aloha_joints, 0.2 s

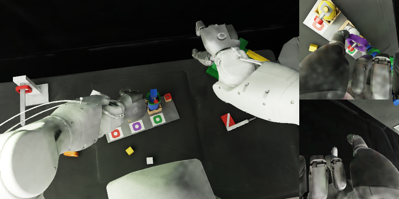R joints 156 -23 -75 108 -42 -30 -31, 564 -196 314, 44 6 -90, -84 36 -40, 39, tips -55 -70 201, -51 -118 200, -27 -76 100, -7 -79 93, 14 -82 84. L joints 133 -7 -70 97 -115 -26 -8, 471 38 128, 52 7 -85, 18 -98 3, 51, tips -51 66 198, -50 129 198, -26 77 98, -6 78 94, 16 80 88. Camera 170 25 1028, 32 -6 -94, -18 -98 0
[2.321, -0.116, -1.217, 1.691, -2.009, -0.449, -0.131, 0.52, -0.051, 0.066, 0.198, -0.050, 0.129, 0.198, -0.026, 0.077, 0.098, -0.006, 0.078, 0.094, 0.016, 0.080, 0.088, 2.726, -0.405, -1.300, 1.880, -0.727, -0.521, -0.533, 0.41, -0.055, -0.070, 0.201, -0.051, -0.118, 0.200, -0.027, -0.076, 0.100, -0.007, -0.079, 0.093, 0.014, -0.082, 0.084]

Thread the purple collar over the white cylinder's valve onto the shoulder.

[2.273, -0.172, -1.197, 1.611, -1.910, -0.529, 0.002, 0.06, -0.051, 0.066, 0.198, -0.050, 0.129, 0.198, -0.026, 0.077, 0.099, -0.006, 0.078, 0.094, 0.016, 0.080, 0.088, 2.726, -0.405, -1.300, 1.880, -0.727, -0.521, -0.533, 0.44, -0.055, -0.071, 0.201, -0.051, -0.118, 0.200, -0.027, -0.076, 0.100, -0.007, -0.079, 0.093, 0.014, -0.082, 0.085]
